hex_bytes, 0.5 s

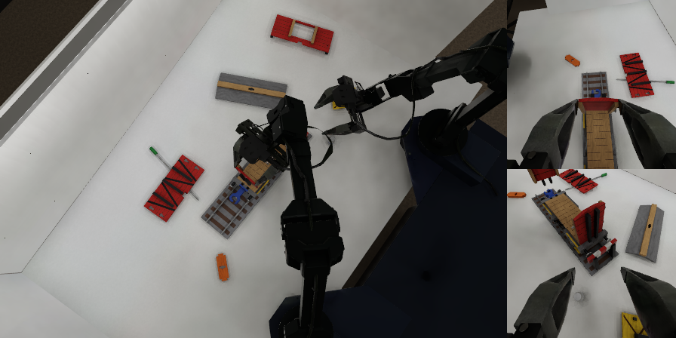R 183 1172 389, -74 65 -17, -22 1 98, 69. L -14 1087 229, -46 72 -52, -74 3 68, 61. Camera 1280, 0 98 21, 100 0 0

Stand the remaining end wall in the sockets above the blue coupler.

80080080080080080000476B80887F80388978CB63
